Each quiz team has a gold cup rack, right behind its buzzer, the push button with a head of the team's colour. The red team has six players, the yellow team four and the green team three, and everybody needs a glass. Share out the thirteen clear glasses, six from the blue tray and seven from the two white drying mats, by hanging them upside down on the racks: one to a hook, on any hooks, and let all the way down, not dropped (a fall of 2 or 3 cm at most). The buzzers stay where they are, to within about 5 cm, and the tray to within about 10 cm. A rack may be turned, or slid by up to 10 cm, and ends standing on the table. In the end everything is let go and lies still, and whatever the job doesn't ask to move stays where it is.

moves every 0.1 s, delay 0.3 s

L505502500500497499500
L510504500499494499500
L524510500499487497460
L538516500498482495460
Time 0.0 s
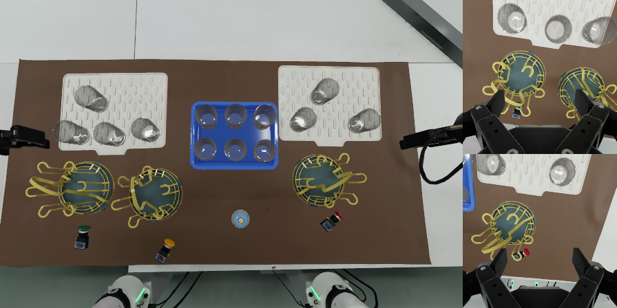C584 R609630266502600497599498514088e604579151 L382634259500600495598501519088e397580145

L534514500499485495460
L537516501499485496469
L539517501500484495485
L542517501500483495493
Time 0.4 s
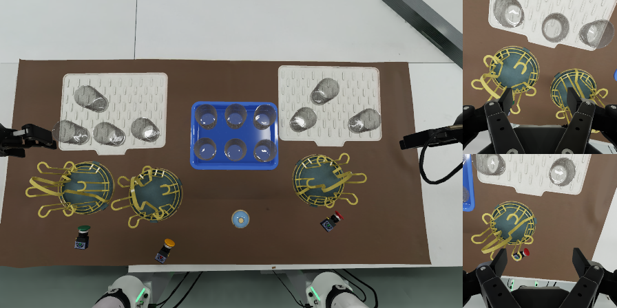C584 R609630266502600497599498514088e604579151 L386636258502600494596500528071e398580145

L546519500500483495500
L548519499500482495500
L547518499500482494500
L547518498500482494500
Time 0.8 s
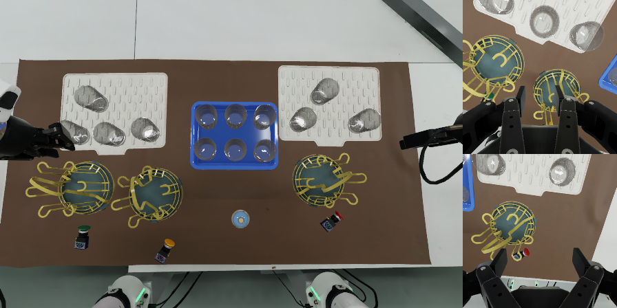C584 R609630266502600497599498514088e604579151 L397640259506600493591498542040e399580145

L547518497500481494500
L546518497500481495500
L547518496500481495500
L547517496500481495500
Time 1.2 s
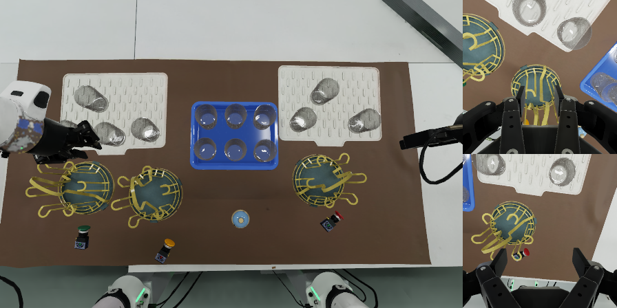C584 R609630266502600497599498514088e604579151 L410646260511599493582495557040e400580145

L546516495500482494500
L546516495499482494500
L546517495499481494500
L545517496499481495500
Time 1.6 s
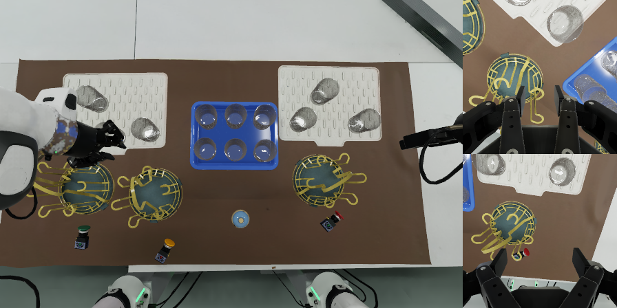C584 R609630266502600497599498514088e604579151 L425653261517598495568492573040e401580145

L546518497500482495500
L546520497500482495500
L547522498499482494500
L546524498499481494500
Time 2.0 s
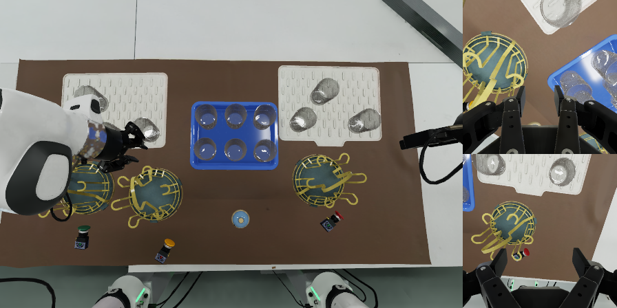C584 R609630266502600497599498514088e604579151 L438658261521598497554491584040e403580145

L545526499499482494500
L544527500499482494500
L534521500499486495500
L534521500498486495500
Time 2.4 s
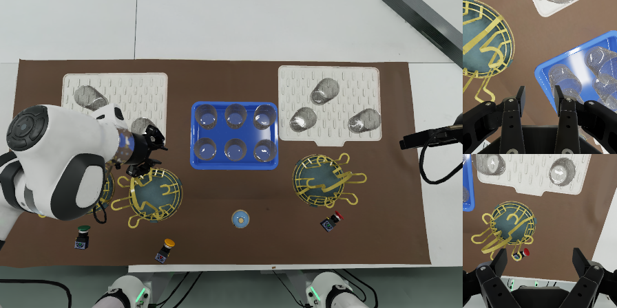C584 R609630266502600497599498514088e604579151 L450664260525597500541490591040e404580145

L535520500498485495500
L536521501499484494500
L531518500499487495500
L527516499499488495500
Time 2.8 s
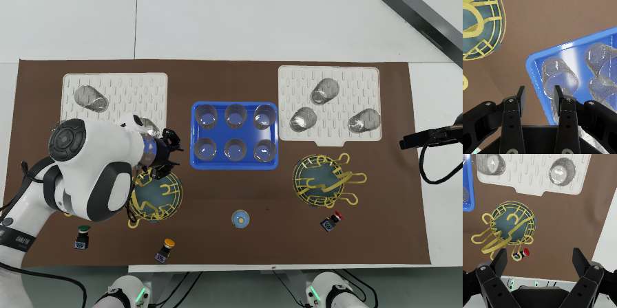C584 R609630266502600497599498514088e604579151 L461671260528596503527489596040e406581147

L523513500499488496500
L521510500499489496500
L520509500499490496500
L517507500499492496500
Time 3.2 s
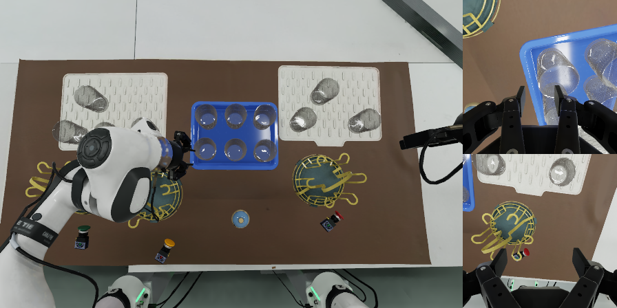C584 R609630266502600497599498514088e604579151 L470678261530595506512490599040e407582150

L515506500500493497500
L514506500500493497500
L514506499500493497500
L514506499500493497500
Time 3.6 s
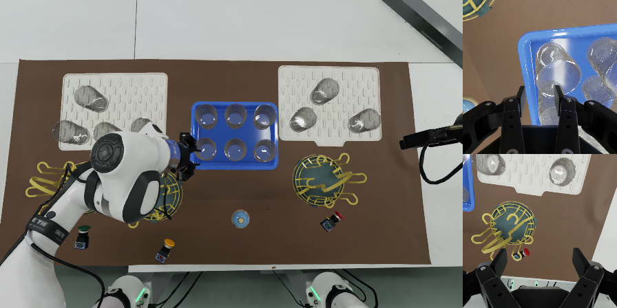C584 R609630266502600497599498514088e604579151 L474680261531595508504490599040e408582151

L512505499500494497500
L509503499500496497500
L507502500500497498500
L506501500500497498500
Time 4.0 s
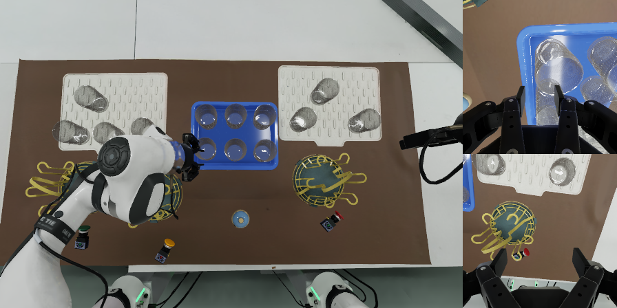C584 R609630266502600497599498514088e604579151 L477682261532594509499490600040e408582152

L506500500500498498500
L506500500
L505500499
L503501499
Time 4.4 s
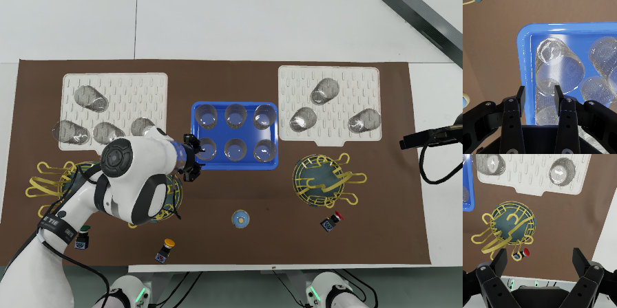C584 R609630266502600497599498514088e604579151 L478683261532594510497490600040e409582152

hold
hold
hold
hold
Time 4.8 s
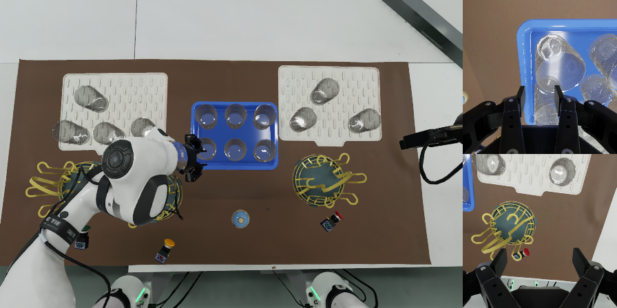C584 R609630266502600497599498514088e604579151 L479683261533594510496490599040e409582152

hold
L500500500499500503500
L499501500499500506500
L499503501499500513500
L497504501499501519500
L498509503498501523500
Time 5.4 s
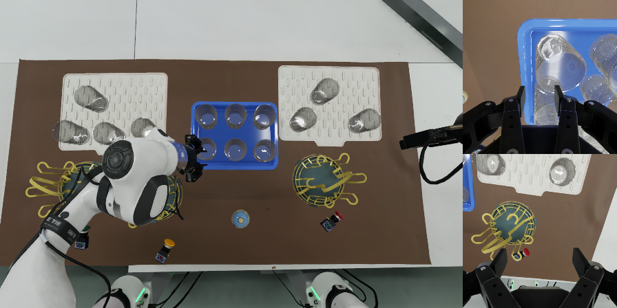C584 R609630266502600497599498514088e604579151 L479683261533594510495491599040e409583152

L498514505497501525500
L497523508497501521500
L497530511498501517500
L495531512499500512500
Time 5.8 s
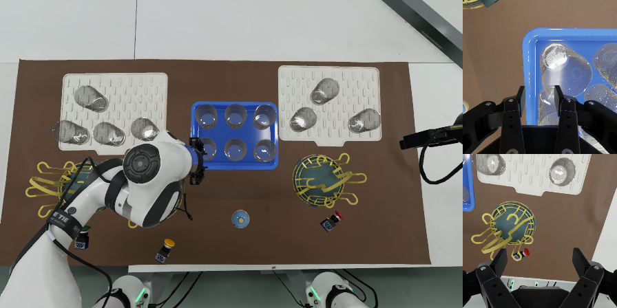C584 R609630266502600497599498514088e604579151 L479685259518598510496491600040e410583154

L492529511499500508500
L491520511500500506500
L491512512501501505500
L492504512502501504500
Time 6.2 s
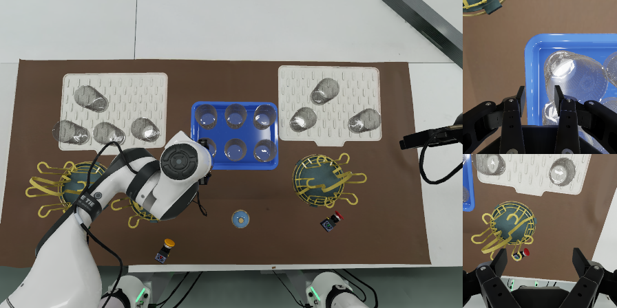C584 R609630266502600497599498514088e604579151 L480694258505600506498494600040e413586161

L494500512503501504500
L494497512503501504500
L494497511503501504500
L494497511503500504500
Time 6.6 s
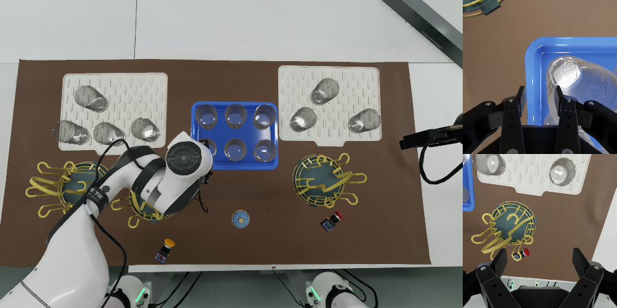C584 R609630266502600497599498514088e604579151 L480699258503600504498496600040e414588164

L493497511503500504500
L495498509502500503460
L497499506501500502460
L498500503500500501461
L499501500499500501477
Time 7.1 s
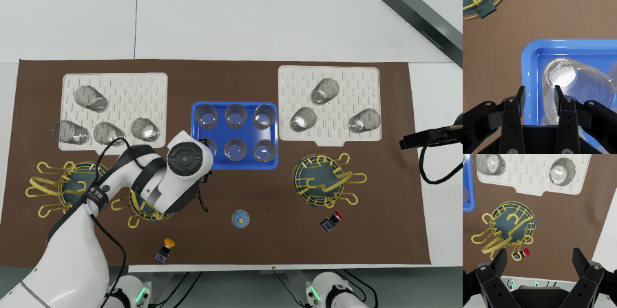C584 R609630266502600497599498514088e604579151 L479698260501600507498493600040e414588164

L499501499499500501492
L499501499499500501494
R497500500499501502500 L499499499499500501494
R494500500499501504500 L499497499499500500494
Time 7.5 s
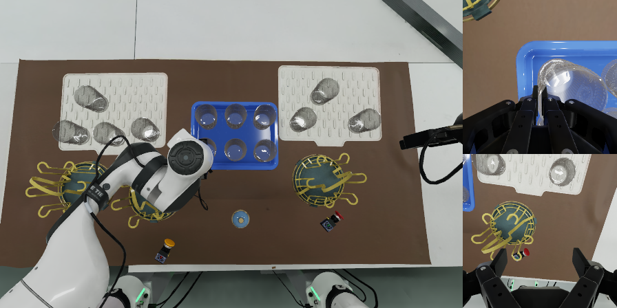C584 R609630266502600497599498514088e604579151 L478698261500600508498492600006e414588165

R486500500498503510500 L499492499
R479501500496504515500 L499487498
R473500500495505518500 L502477498500500497494
R470499501494506519500 L505467497500500494494
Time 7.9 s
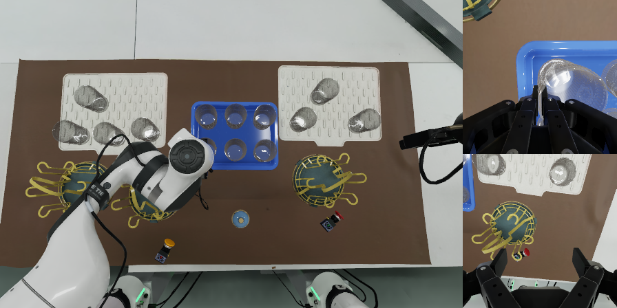C584 R608630266501600497599500514088e604579151 L478698261500600507498493600006e414589165

R467498503494506519500 L511455493501500487494
R466498503494506519500 L515447487500501481494
R475497503495505515500 L510453487501502483494
R476497503495505514500 L511453486502502481494
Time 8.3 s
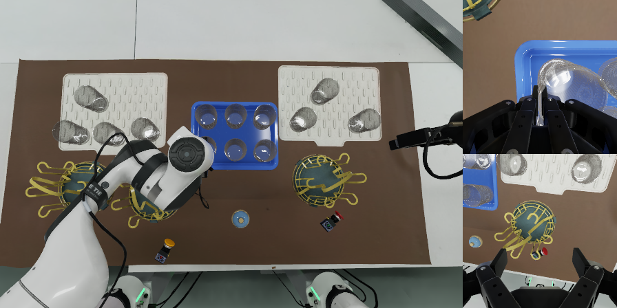C584 R600631265484598493598516510088e604579153 L479695262501600507497493600006e414588164

R474496502495505515500 L514456483502502479494
R477495502496505513500 L514463483502502481494
R475496502495505515500 L516462483503501479494
R471496501495505517500 L520459483504500477494
